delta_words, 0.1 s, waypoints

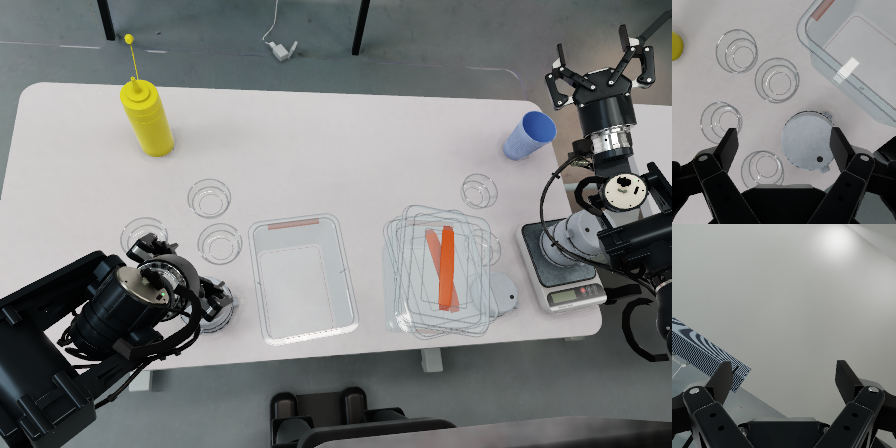R 505 490 543, -19 -24 95, 82 -57 3, 87. L -97 685 177, 13 90 42, 79 16 -59, 87. Camera 851, 16 92 35, 99 -17 0

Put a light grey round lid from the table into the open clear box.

L right 6 down 36 near 24 tipnear 9 ccw 1 tipright 1
